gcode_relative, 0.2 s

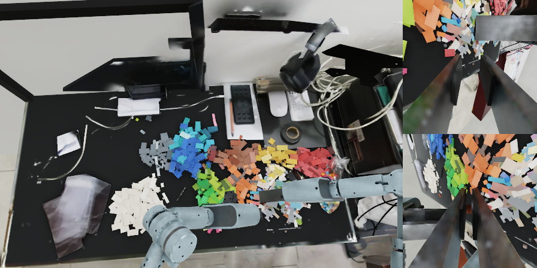R 486 -113 82, 1 71 -71, 0 -71 -71, 6. L 441 -72 97, 1 -70 -71, 0 -71 70, 24. Camera 432 72 810, 31 -3 -95, -5 -100 1

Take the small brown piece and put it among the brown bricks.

T1 G91 G1 X0.2 Y1.0 Z1.0 A0.0 B0.0 C0.0 S0.0
T2 G91 G1 X2.1 Y-12.9 Z-6.5 A-0.1 B-0.1 C0.1 S22.6
